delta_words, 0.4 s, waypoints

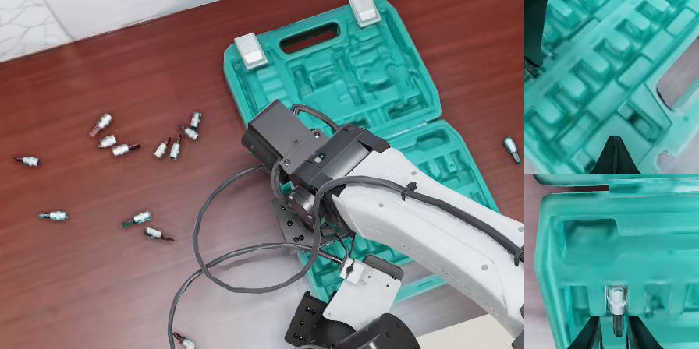R 61 736 138, 0 100 1, 94 0 35, 18. L 96 728 52, 28 76 58, 90 0 -43, 0. Camera 769, -1 96 27, 100 1 0

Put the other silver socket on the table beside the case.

R right 5 down 6 near 4 tipnear 1 open 1 L left 4 down 12 near 7 tipnear 2 cw 1 tipleft 2
